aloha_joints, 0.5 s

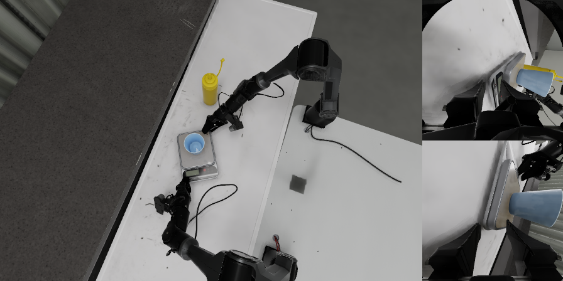R joints 11 119 -52 -71 -41 -57, 394 -74 36, 40 72 -57, 27 50 82, 51. L joints 5 121 -63 -72 56 38, 398 157 28, 21 -75 -63, 18 -60 78, 31. Camera 290 165 855, 9 -24 -97, -93 -36 0
[0.079, 2.104, -1.100, -1.262, 0.982, 0.665, 0.31, 0.185, 2.082, -0.909, -1.236, -0.722, -0.998, 0.51]

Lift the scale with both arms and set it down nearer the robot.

[0.040, 2.114, -1.100, -1.289, 0.950, 0.666, 0.31, 0.212, 2.114, -0.944, -1.220, -0.713, -0.988, 0.51]
